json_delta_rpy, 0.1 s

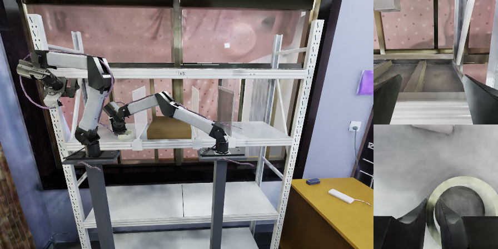R 285 282 26, 75 35 -56, 43 -90 1, 16. L 188 474 324, 83 2 -55, -1 100 1, 87. Camera -778 -92 405, 96 -5 -29, -6 -100 0

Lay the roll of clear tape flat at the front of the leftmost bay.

{"right": {"position": {"x": -0.9, "y": -0.1, "z": -2.1}, "rotation": {"roll": 0.0, "pitch": 0.5, "yaw": 0.5}, "grip": 0.46}}
